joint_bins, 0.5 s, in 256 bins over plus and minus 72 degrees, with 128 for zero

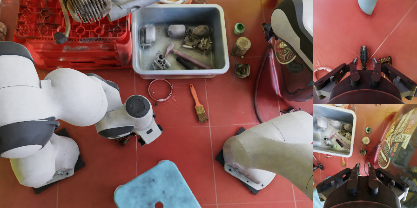R joints -24 -43 -25 -149 -17 108 -48, 339 -396 323, 0 1 -100, 21 -98 -1, 24. L joints -10 2 -4 -169 1 171 24, 95 44 30, 0 1 -100, -60 80 0, 50. Camera -138 11 1185, 28 -3 -96, -1 -100 2

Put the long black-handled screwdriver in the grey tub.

128 128 128 128 128 128 128 74 128 130 128 129 129 129 127 0
